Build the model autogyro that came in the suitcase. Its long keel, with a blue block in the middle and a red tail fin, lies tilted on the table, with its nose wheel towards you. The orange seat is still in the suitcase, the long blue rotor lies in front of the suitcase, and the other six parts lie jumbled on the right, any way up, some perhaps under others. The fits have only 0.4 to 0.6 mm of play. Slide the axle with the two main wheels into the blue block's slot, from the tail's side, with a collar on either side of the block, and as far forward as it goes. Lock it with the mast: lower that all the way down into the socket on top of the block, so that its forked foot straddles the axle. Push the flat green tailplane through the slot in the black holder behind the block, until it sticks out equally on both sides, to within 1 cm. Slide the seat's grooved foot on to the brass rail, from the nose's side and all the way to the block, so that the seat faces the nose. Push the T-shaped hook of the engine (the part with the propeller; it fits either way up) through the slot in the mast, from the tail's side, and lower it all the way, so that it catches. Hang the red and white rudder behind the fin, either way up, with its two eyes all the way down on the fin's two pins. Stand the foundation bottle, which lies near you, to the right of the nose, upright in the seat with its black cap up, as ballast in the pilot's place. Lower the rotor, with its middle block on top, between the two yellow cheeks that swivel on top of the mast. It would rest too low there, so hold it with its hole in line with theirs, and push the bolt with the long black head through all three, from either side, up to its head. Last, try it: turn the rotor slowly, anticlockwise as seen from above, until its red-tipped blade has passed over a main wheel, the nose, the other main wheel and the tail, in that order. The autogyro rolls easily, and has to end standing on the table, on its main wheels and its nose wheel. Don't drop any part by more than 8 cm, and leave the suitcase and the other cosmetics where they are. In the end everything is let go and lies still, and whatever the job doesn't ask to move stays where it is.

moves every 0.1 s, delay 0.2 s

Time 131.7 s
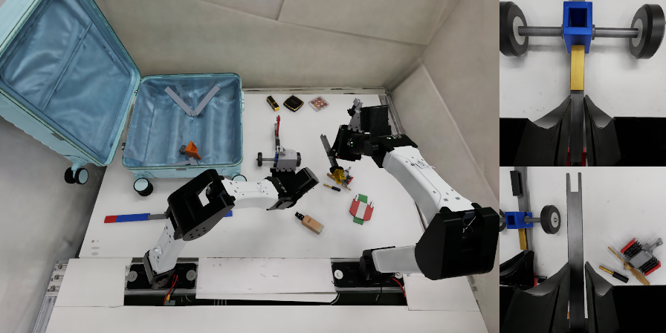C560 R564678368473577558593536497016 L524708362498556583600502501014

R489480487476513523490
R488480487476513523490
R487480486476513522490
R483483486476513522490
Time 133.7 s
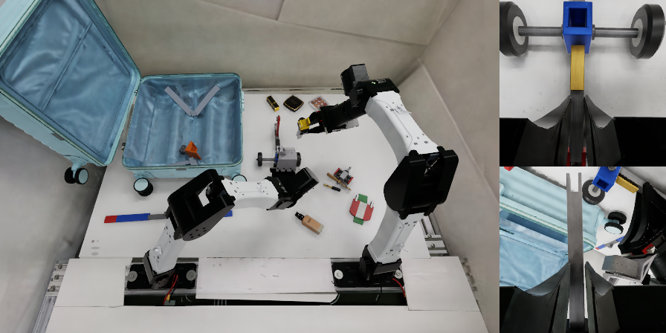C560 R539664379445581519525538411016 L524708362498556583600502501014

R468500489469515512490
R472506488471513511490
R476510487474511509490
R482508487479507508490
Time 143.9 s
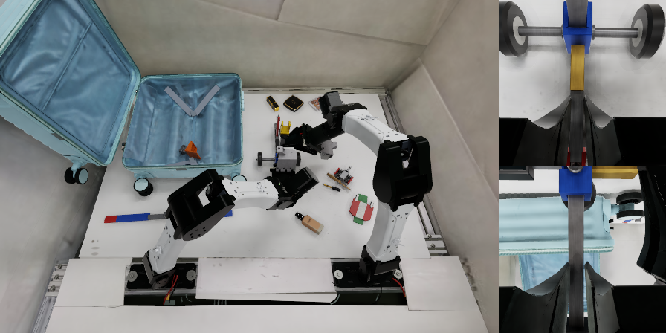C560 R527683378431572503499503400016 L524708362498556583600502501014

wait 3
R500507501499500499490 L500500499500501499490
R499512503498501498490 L499500500500503498490
R500512502 L498501499500503497490
R501512502 L498501499500504497490
R499513499 L498501499499504497490
R497514497498499498490 L498501498499503498490
R497514498 L501501497498501500490
R496515499498499497490 L503501495499499501490
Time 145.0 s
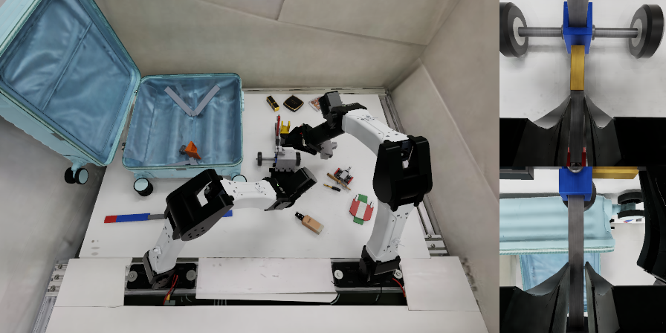C560 R526683378430571504498504400016 L524708362500555584600501499014

R498515500498500497490 L504501495499497503490
R500516502498500497490 L505500496499495504490
R500517501498500497490 L504500498499495504490
R499517499498499497490 L502501498500496503490
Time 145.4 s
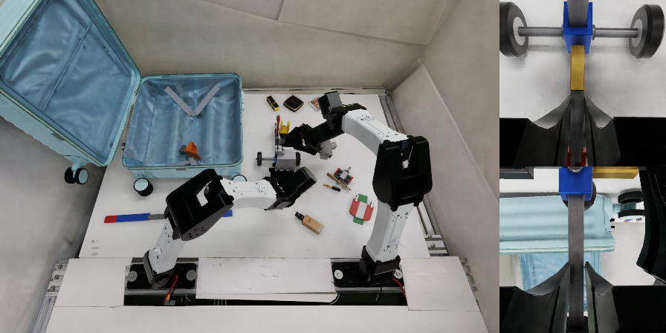C560 R526683378430571504498504400016 L524708362498556583600503501014

R499517498498499497490 L501501498501499500490
R499517498498499497490 L499500499502502498490
R499517498497500497490 L500500499502502498490
R499517498497500497490 L500501499502502498490
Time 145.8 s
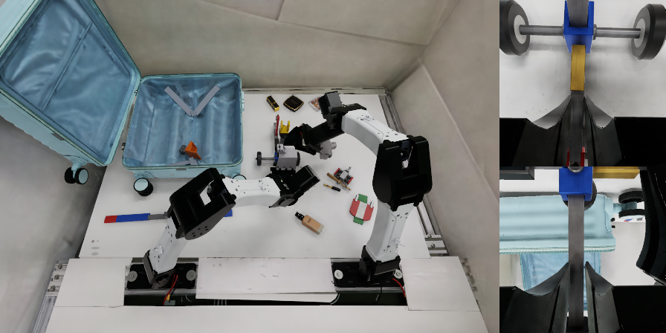C560 R526683378430571504498504400016 L524708362495557582600504503014

R500517498498499497490 L502501497
R500517498498499496490 L501501497
R500517498497499496490 L502501497
R500517498497499496490 L502501497
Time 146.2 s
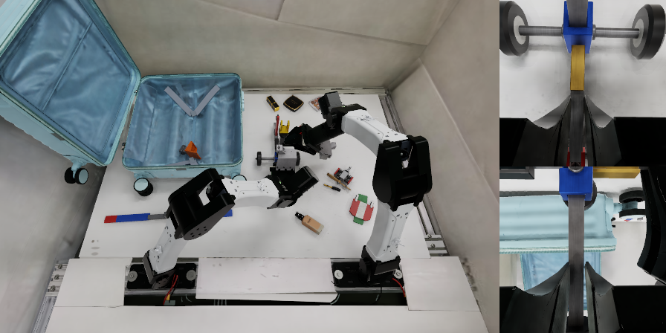C560 R526683379429571504498504400016 L524708362497556583600503502014

R500517498497499496490 L502501497
R500517498497499496490 L501501497
R500517498497499496490 L501501498
R500517498497500496490 L500501498
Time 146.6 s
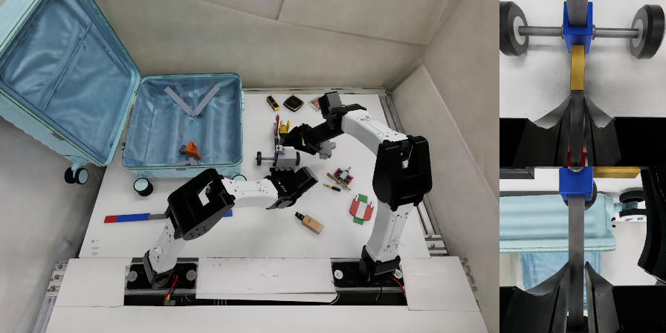C560 R526683379429571504498504400016 L524708363498555583600503501014

R500517497497500496490
R500517497497499496490
R500517497497499496490
R501514500498500497490 L499501499499501499490
R501512503 L498501499499502498490
R502513503 L498501499499503498490
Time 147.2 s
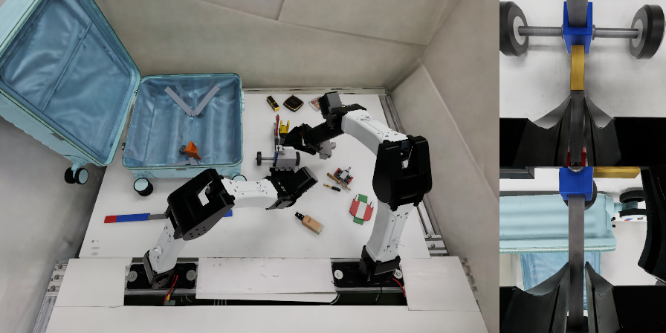C560 R526683379429570504498504400016 L524708363498555583600502501014

R503513503 L498500499499504498490
R502513501 L500500498498503499490
R501504500501500499490 L500500498498503499490
R500500501 L503501498498500501490
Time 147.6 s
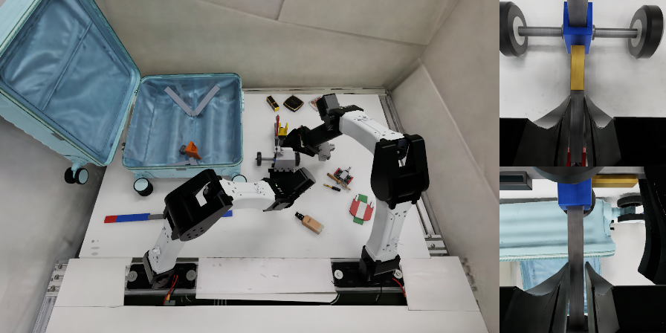C560 R525687378430571502499501400016 L523708362501554584600500499014

R499500502 L505501497498498503490
R501501504 L506500498498496504490
R504502506 L506500500498494505490
R503502504 L505500500499495504490
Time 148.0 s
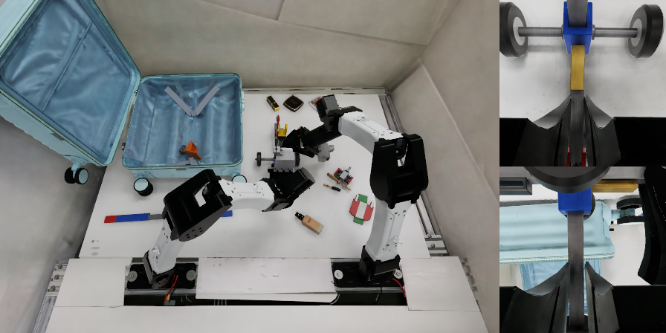C560 R525687378430571502498501400016 L523708362500555583600501500014

R502503502 L503500500500497504490
R501503502 L501500500501500502490
R501503502 L500500502501502500490
R501503502
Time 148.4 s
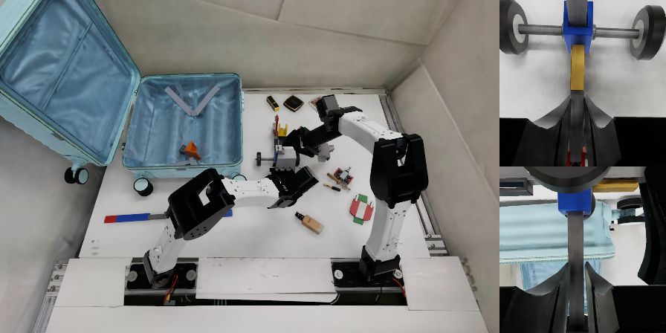C560 R525687378430571502498501400016 L524708362496557582600502503014

R502503502
R502503502
R502503502
R502503502
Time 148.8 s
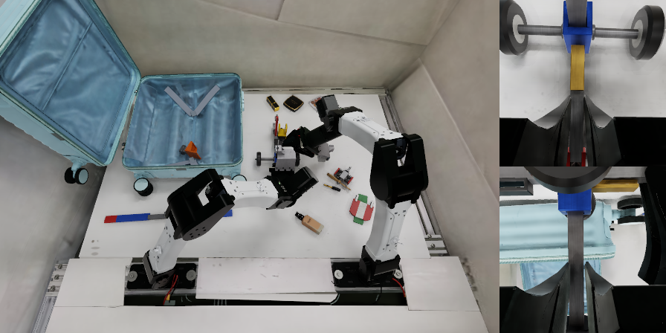C560 R525687378429571502498501400016 L524708362497556583600501502014

R502503502
R502503502
R502503502
R502503502
R502503502
R502503502
R502503502
R502503502
R501502501501500499514
R501502500500500499513
R501502500500500499512
R498495497
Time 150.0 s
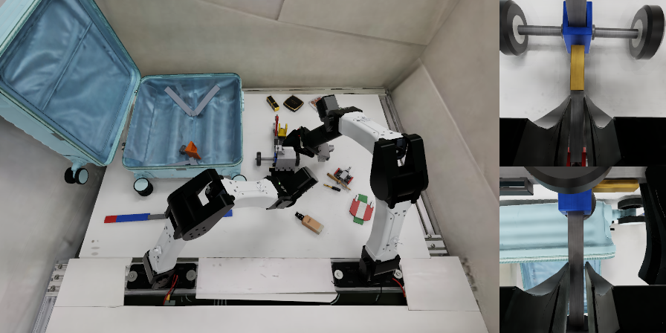C560 R526689379432573504498503400027 L524708362497556583600503501014

R496489496498499504500
R495486495498498505500
R495486495498498505500
R495487495498498505500
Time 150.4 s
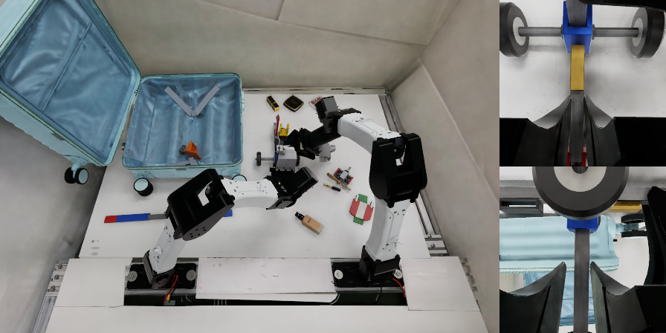C560 R527692380434575505497504400028 L524708362497556583600504500014

R495487496499499505500
R496488499500499504500
R498490500
R499492501
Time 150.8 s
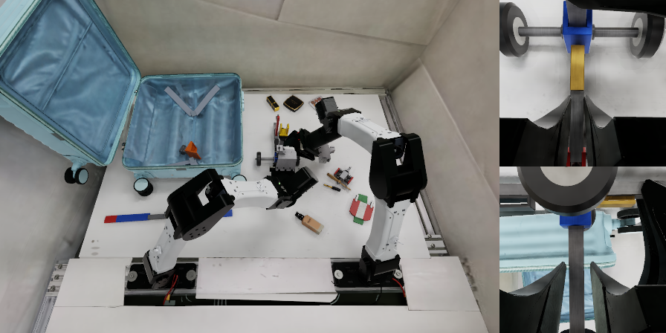C560 R526691378432573502498501400028 L524708362497556583600504500014

R500495501
R500497501
R500497501
R500497501
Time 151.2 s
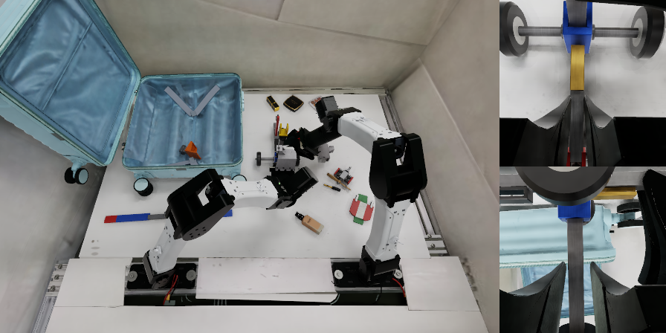C560 R525689378430572501498500400028 L524708362497556583600503501014

R501497501
R501497501
R501497501
R501498501
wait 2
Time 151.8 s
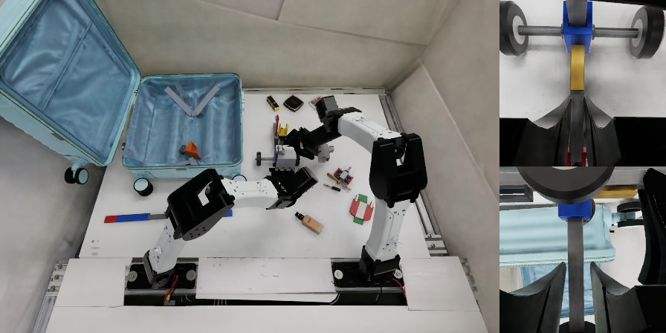C560 R525689378430571502498501400028 L524708362497556583600503501014

hold
hold
hold
R511493500501500499540
R522485500502500498540
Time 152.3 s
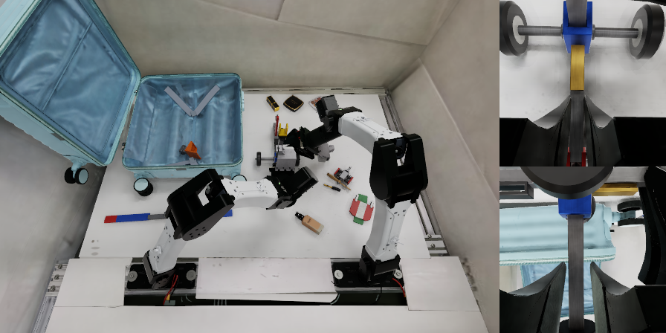C560 R525688379430571502498501400028 L524708362497556583600502501014

R532481497504498496540
R538481493506497494526
R540492485508493490521
R538503478509490487510
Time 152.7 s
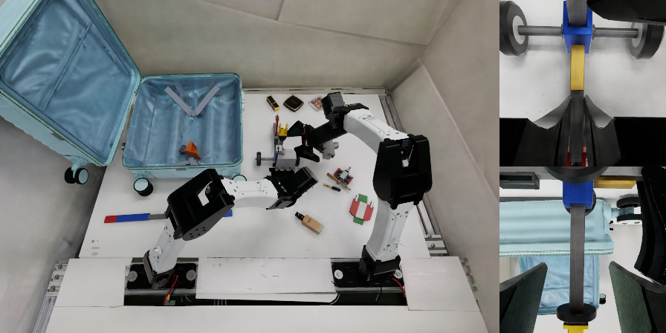C560 R532682379431572505499507400082 L524708362497556583600502501014

R539514474510487484500
R540523470510486482500
R541528467509485481500
R542529466509484480500
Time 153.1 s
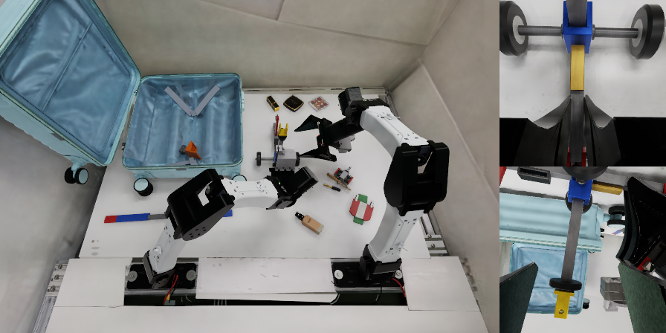C560 R542680375438578510510520403091 L524708362497556583600502501014

R542528467509483480500
R543527466508482480500
R543528464507481479500
R544528463505480479500
